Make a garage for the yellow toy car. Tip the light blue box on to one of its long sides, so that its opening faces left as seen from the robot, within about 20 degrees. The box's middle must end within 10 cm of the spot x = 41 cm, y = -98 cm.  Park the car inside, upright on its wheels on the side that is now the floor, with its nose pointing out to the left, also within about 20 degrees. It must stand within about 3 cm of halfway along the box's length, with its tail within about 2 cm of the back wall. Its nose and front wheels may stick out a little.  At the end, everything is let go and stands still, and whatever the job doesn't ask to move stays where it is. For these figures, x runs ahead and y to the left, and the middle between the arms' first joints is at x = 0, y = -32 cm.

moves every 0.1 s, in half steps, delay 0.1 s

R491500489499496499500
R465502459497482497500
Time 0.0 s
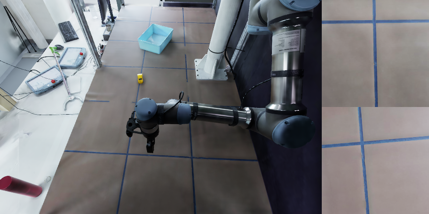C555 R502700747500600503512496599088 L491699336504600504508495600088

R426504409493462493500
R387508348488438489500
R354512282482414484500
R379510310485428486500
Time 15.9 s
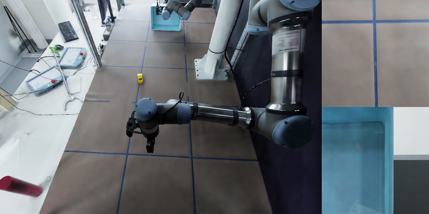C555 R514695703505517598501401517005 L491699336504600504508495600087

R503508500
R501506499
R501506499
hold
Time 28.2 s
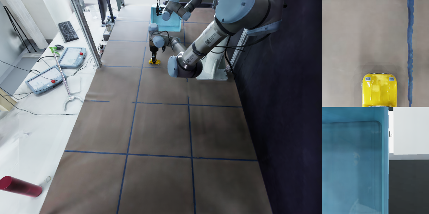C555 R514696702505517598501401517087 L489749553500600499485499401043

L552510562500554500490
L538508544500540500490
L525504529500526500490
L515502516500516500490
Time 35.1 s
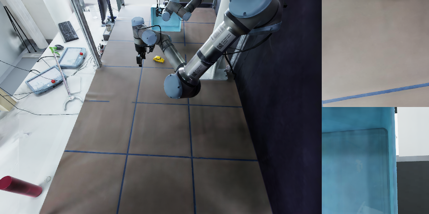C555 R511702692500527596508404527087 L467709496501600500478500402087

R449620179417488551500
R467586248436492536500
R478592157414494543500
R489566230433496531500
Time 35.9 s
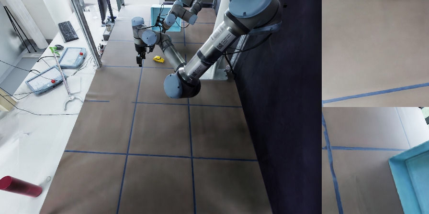C555 R505722627480572566531441574087 L466709497501600500478500402087

R532510231434504515500
R528502297449504510500
R549486239435506508500
R541484300449504505500
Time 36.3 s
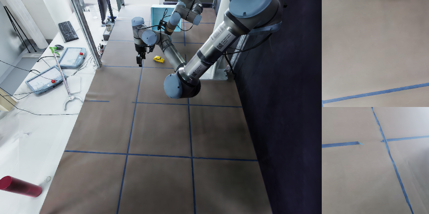C555 R508723596476586546535464586087 L466709497501600500478500402087

R563466236434506504500
R552470297449504502500
R563458280443506499500
R557458315453506497500
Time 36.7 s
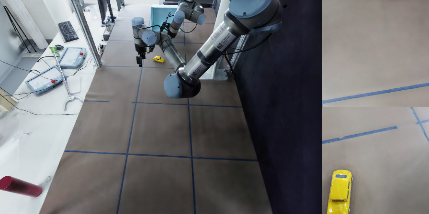C555 R515720568475594524537486592087 L466709497501600500478500402087

R545468364465504497500
R529476413477502498500
R517486453487502499500
R509494476494500500500
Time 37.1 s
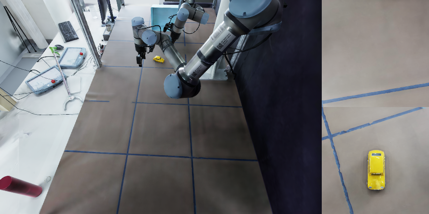C555 R520716553476596511539499592087 L466709497501600500478500402087

R504496487
R504498493
R501498496
hold
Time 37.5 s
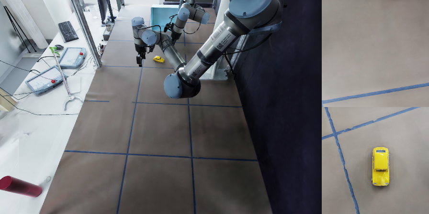C555 R520715551476597510539500592087 L466709497501600500478500402087

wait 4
R490512505503502503500
R465542508508502512500
R433586517514502526500
R399628526520502543500
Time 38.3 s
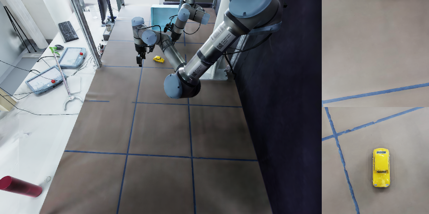C555 R518718552473596512539500592087 L467709497501600500478500402087

R377662541526502557500
R367676554528500564500
R375672564528500567500
R393652565525498561500
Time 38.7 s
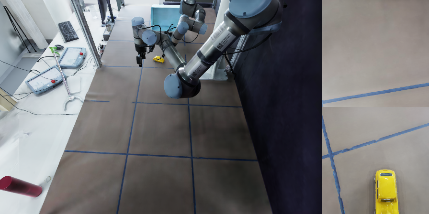C555 R503737556452585521540499592087 L467709497501600500478500402087

R421616555520498549500
R450578539513498534500
R474546525508498521500
R486524515505498510500
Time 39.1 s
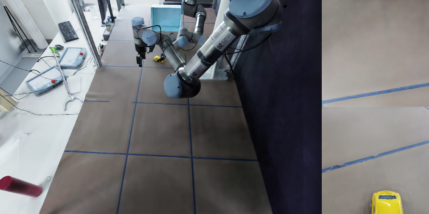C555 R494750562436572527539500592087 L467709497501600500478500402087

R495514509
R497508506
R499506504
R500504503
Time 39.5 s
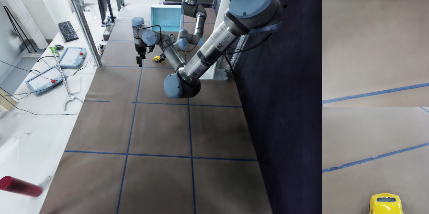C555 R493751563435571527539500592087 L467709497501600500478500402087

hold
hold
hold
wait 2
R500498500500500500460
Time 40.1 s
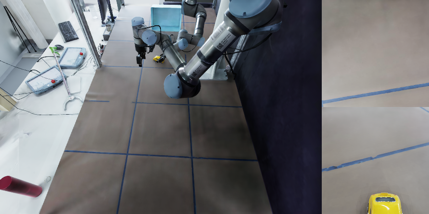C555 R493751563435571527538500592087 L467709497501600500478500402087

R500498500500500500460
R500498500500500500460
hold
R500498500500500500460
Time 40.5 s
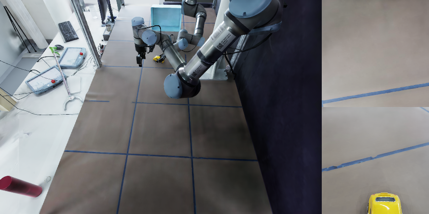C555 R493751563435571527539500592062 L467709497501600500478500402087

R500498500500500500460
R500498500500500500460
R500498500500500500460
R500488500500500500460
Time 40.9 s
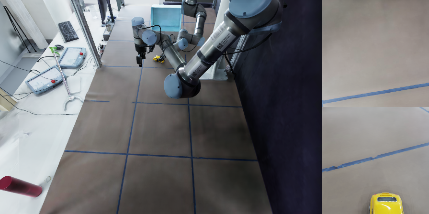C555 R493751563435571527538500592044 L467709497501600500478500402087

R500478500500500500460
R500472500500504500460
R500468500500510500490
R499468501500518497490
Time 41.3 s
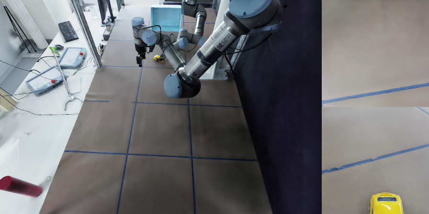C555 R494749563435571528539499592044 L467709497501600500478500402087

R499466499498526496490
R499466499497532494490
R499466499498538493490
R499472499498530496490
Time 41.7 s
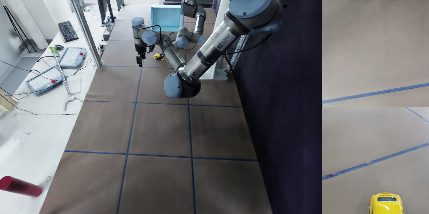C555 R494745563440572535549499587044 L467709497501600500478500402087

R499480499500522497490
R499488501500514497490
R497494500500508500490
hold
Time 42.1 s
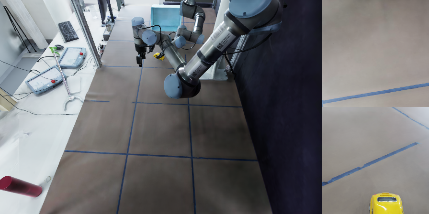C555 R494743563445573540556498583044 L467709497501600500478500402087

hold
hold
hold
R497500530500506500490
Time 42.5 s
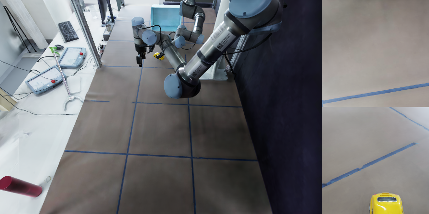C555 R493743563445573540557498582044 L467709497501600500478500402087

R493502611500524497490
R494496724500552494490
R496496712501550496490
R511480802501576496490
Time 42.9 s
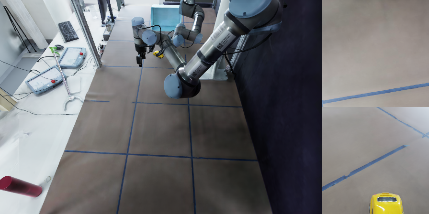C555 R492743578451574547567498574044 L467709497501600500478500402087

R514480737501560499490
R541458811503584500490
R540462742503566500490
R571438799503588503490
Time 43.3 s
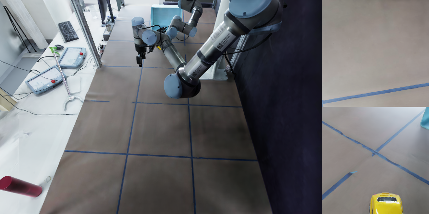C555 R494740611468574559586496551044 L467709497501600500478500402087

R562448727503570503490
R590430759504584507490
R573444691503564506490
R588434696504570507490
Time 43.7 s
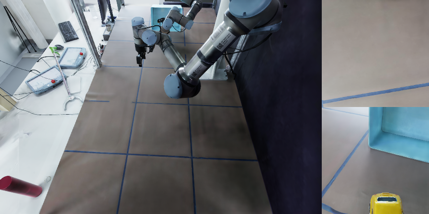C555 R503733641487572568598498521044 L467709497501600500478500402087

R581442660504560507490
R561456617504544504490
R542470575503528503490
R524484542501516501490
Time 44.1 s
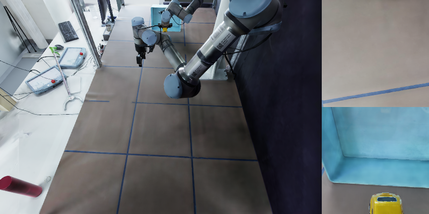C555 R511726659501571571600500498044 L467709497501600500478500402087

R513492521500508500490
R507496510
R504498504
hold
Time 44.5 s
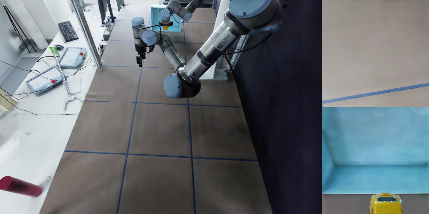C555 R512725661504571571600500495044 L467709497501600500478500402087

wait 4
R498512514
R495542553
R494582609
R498616670
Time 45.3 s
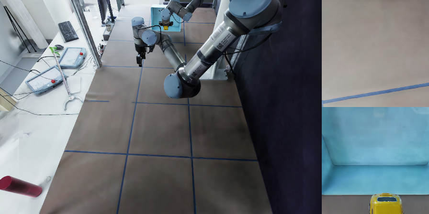C555 R512728664504571570600500495044 L467709497501600500478500402087

R506634713
R508608679
R516596679
R519572646
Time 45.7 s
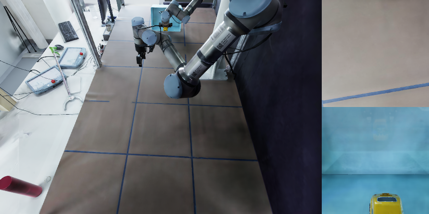C555 R513742686504571570600500495044 L467709497501600500478500402087

R515548604
R512530569
R506516538
R504508520
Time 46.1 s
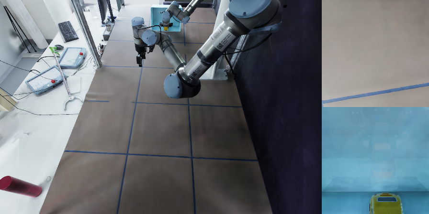C555 R514748698504571570600500495044 L467709497501600500478500402087

R500504511
R500502506
hold
hold
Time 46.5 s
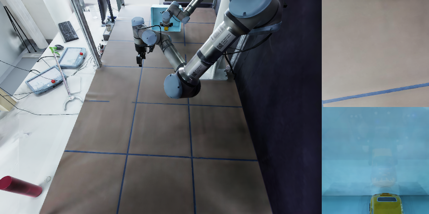C555 R515749699504571570600500495044 L467709497501600500478500402087

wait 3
R500500500
R499502501
R500504503
R500506503
R500506500
R500508500
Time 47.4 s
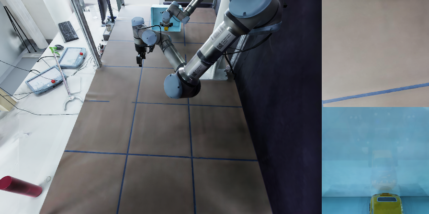C555 R514749700504571570600500495044 L467709497501600500478500402087

R500508500
R501510499
R500510497
R500508497
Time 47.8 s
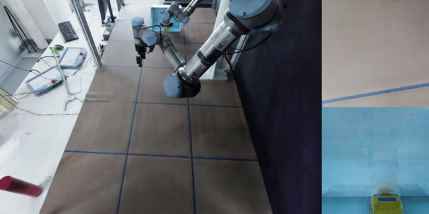C555 R515750700504571571600500495044 L467709497501600500478500402087

R500506497
R500504497
R500502497
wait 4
R500502497500498500526
